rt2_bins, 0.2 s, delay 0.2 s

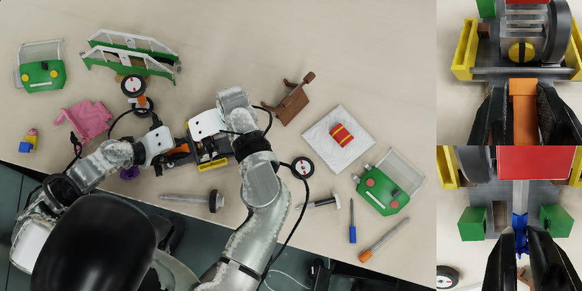R 358 -47 54, 6 -2 -100, 78 63 4, 12. L 286 42 28, 54 -68 -50, -79 -62 -1, 22. Camera 55 -128 928, 28 11 -95, 36 -93 0

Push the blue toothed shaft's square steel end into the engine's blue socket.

0 128 127 128 130 129 128 255 128 128 128 128 128 128 255
